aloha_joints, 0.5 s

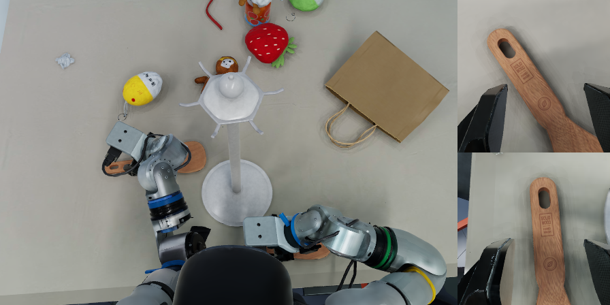R joints -41 -53 39 -50 36 70 42, 158 -40 45, -2 59 -80, 100 1 -1, 50. L joints -52 -2 32 7 -36 51 87, 365 195 43, 32 52 -79, 87 -49 3, 53. Camera -5 12 869, 40 -2 -91, -8 -100 -2
[-0.910, -0.037, 0.554, 0.129, -0.624, 0.898, 1.517, 0.64, -0.721, -0.925, 0.684, -0.878, 0.623, 1.223, 0.728, 0.61]

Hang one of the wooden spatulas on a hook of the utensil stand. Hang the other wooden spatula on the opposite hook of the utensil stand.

[-1.001, -0.042, 0.591, 0.380, -0.519, 0.596, 1.555, 0.64, -0.690, -0.932, 0.765, -0.821, 0.558, 1.122, 0.716, 0.61]
